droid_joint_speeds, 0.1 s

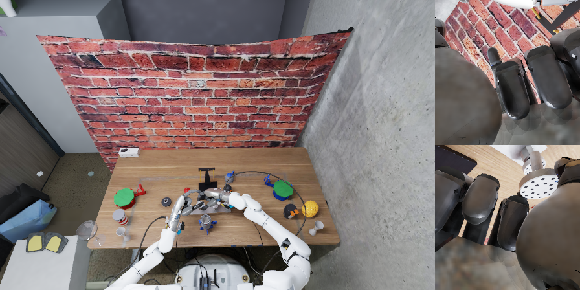R joints -21 -42 -55 -96 -6 1 27, 515 53 116, -27 45 -85, -93 -35 11, 42, tips -68 -139 230, -66 -195 230, -30 -140 134, -6 -137 139, 10 -146 127. L joints 66 49 30 -121 -8 -8 31, 482 52 262, 29 -95 -14, 95 30 -3, 56, tips -65 138 220, -65 206 220, -28 153 120, -7 157 116, 12 162 110. Camera -71 -41 1339, 65 0 -76, -2 -100 -1

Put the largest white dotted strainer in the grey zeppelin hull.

[-0.36, -0.12, 0.42, -0.08, 1.24, -0.06, 0.30, 1.00, 0.000, 0.000, 0.000, 0.000, 0.000, 0.000, 0.000, 0.000, 0.000, 0.000, 0.000, 0.000, 0.000, 0.000, 0.000, 0.00, 0.00, 0.00, 0.00, 0.00, 0.00, 0.00, 0.38, 0.000, 0.000, 0.000, 0.000, 0.000, 0.000, 0.000, 0.000, 0.000, 0.000, 0.000, 0.000, 0.000, 0.000, 0.000]
